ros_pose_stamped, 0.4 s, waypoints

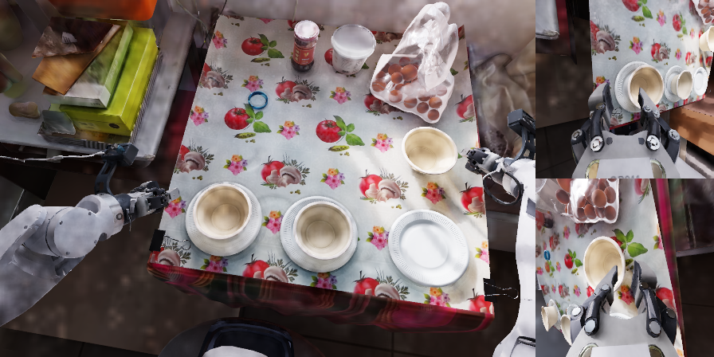R 638 -416 80, 64 27 -72, -14 -88 -45, 22. L 408 247 125, 61 -36 -71, 1 -89 46, 45. Camera 181 -11 845, 38 7 -92, 17 -99 0
right_pose: {position: {x: 0.6381, y: -0.4163, z: 0.0796}, orientation: {x: -0.915, y: 0.145, z: -0.321, w: 0.197}}
right_gripper: {position: 0.0223}
left_pose: {position: {x: 0.4078, y: 0.2466, z: 0.1247}, orientation: {x: 0.921, y: 0.081, z: 0.309, w: 0.222}}
left_gripper: {position: 0.0446}

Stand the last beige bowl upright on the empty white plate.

right_pose: {position: {x: 0.6425, y: -0.3979, z: 0.0515}, orientation: {x: -0.915, y: 0.144, z: -0.321, w: 0.198}}
right_gripper: {position: 0.0231}
left_gripper: {position: 0.0455}
